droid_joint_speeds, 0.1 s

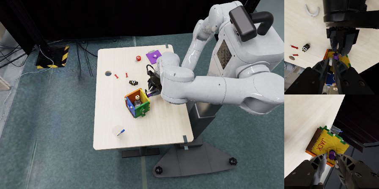R joints -97 -49 30 -85 -80 42 -35, 324 -97 86, 89 46 0, -24 47 85, 30. L joints -4 -100 36 -92 -8 40 -51, 335 -109 125, 33 3 -94, -41 91 -11, 9. Camera 428 470 1071, -4 -50 -86, -100 9 0

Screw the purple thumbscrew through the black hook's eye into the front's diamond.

[0.03, -0.03, 0.00, 0.02, -0.02, 0.00, 0.03, 0.67, 0.00, 0.00, 0.00, 0.00, 0.00, 0.00, 0.00, 1.00]
